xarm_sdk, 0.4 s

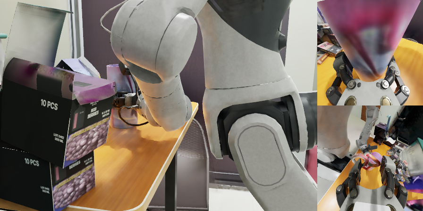R 273 -130 324, -26 92 -29, 89 34 31, 55. L 319 -8 94, 77 -64 1, -64 -77 0, 101. Camera -34 892 269, 24 -95 -21, -97 -25 0
right.set_servo_cartesian([273.3, -129.9, 323.6, 132.8, -65.0, 155.5])
right.set_gripper_position(386)
left.set_servo_cartesian([318.5, -7.8, 94.5, 31.0, -89.7, 108.9])
left.set_gripper_position(709)

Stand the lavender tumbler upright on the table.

right.set_servo_cartesian([285.2, -84.4, 344.8, 125.4, -75.6, 154.6])
right.set_gripper_position(213)
left.set_servo_cartesian([319.8, -8.2, 93.0, 30.9, -89.6, 109.1])
left.set_gripper_position(848)
